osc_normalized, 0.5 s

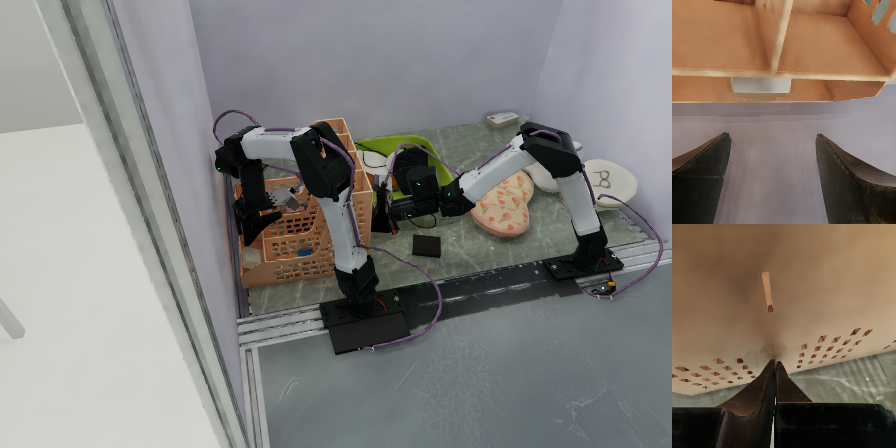R 204 237 75, 26 91 -33, 96 -27 0, 0. L 218 551 106, -20 2 -98, -97 -17 19, 61. Camera -667 522 923, 72 -17 -67, -23 -97 -1

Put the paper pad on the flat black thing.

[0.000, 0.000, 0.000, 0.000, 0.000, 0.000, 1.00, -0.010, -0.010, -0.134, -0.003, 0.002, -0.003, -0.35]
